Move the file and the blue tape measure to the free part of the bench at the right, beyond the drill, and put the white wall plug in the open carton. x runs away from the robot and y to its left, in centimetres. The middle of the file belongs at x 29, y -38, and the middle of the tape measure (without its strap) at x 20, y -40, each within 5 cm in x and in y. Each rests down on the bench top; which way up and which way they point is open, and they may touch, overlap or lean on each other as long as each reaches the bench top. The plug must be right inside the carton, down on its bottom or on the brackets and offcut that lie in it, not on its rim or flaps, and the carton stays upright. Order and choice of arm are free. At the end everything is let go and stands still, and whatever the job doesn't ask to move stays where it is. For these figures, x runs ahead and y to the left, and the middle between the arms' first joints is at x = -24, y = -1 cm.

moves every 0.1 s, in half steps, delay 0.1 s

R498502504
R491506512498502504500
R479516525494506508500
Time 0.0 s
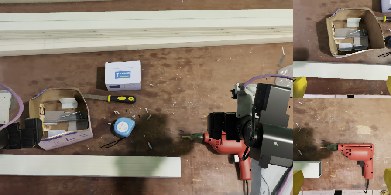C569 R555676302499591541600500503094 L418676298499589545600500502094

R464526540489510511500
R447534555485514515500
R434538564485520517500
R420544569485524517500
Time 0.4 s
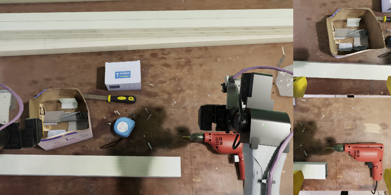C569 R548682308495594534600505501094 L418676298499589545600500502094

R406552569483530517500
R392562566479534515500
R380570561477536513500
R371578551477540509500
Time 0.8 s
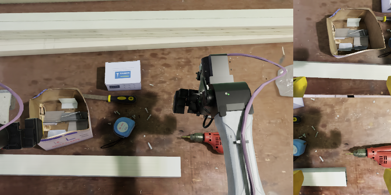C569 R532693318490597522599512491094 L418676298499589545600500502094

R366586538478542505500
R362588524478542501500
R363590512480542499500
R370592498482542495500
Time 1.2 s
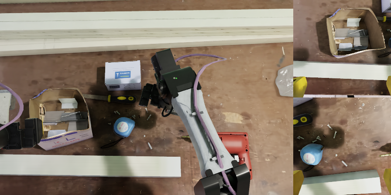C569 R508709323491599509596511476094 L418676298499589545600500502094

R381590487484540491500
R393582482487538489500
R409572479489534489500
R427560478493530490500
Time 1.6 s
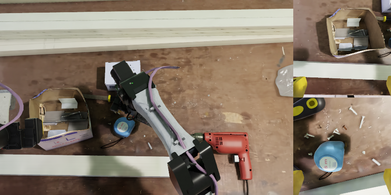C569 R487725321495600501592505462094 L418676298499589545600500503094

R449546479495524490500
R469530486496520492500
R486514495498514494500
R500504500500510494500
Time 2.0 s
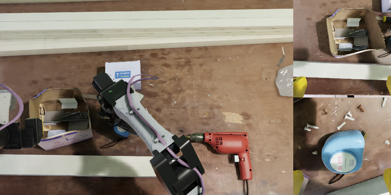C569 R478733317498600497589501454094 L418676298499589545600500503094

R504500502500506494500
R504500500500504494500
R504500498
R504500498
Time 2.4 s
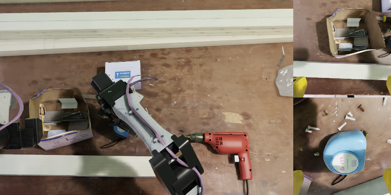C569 R478733318498600498587501451094 L418676298499589545600500503094

R504502496
R504502494
R504504492
R504502494
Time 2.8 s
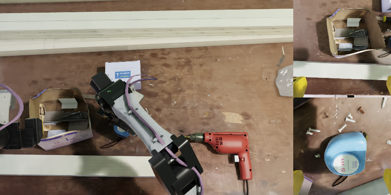C569 R478733318499600499587500450094 L418676298499589545600500503094

R502500496
hold
hold
hold
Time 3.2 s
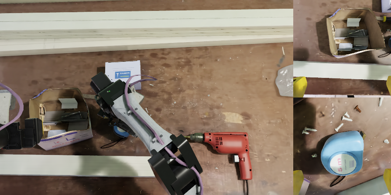C569 R479733317501600498587498450094 L418676298499589545600500503094

hold
R500514504
R502530508
R502542508
R504552506
R504542504
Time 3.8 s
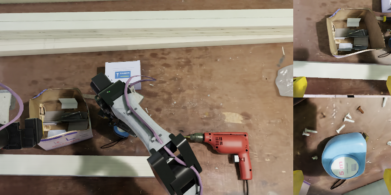C569 R478736318501600498587498450094 L418676298499589545600500503094

R504534506
R502530506
R504526504
R506528502
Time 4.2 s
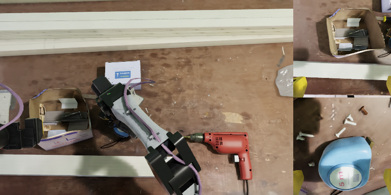C569 R478740318501600498587498450094 L418676298499589545600500503094

R506528504
R506528502
R506530502
R506532502
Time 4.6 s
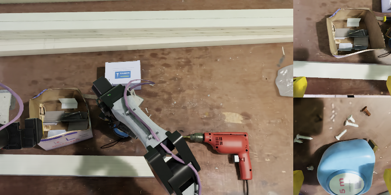C569 R478742318500600498587499450094 L418676298499589545600500503094

R506530502
R506524500
R506518500
R508514500
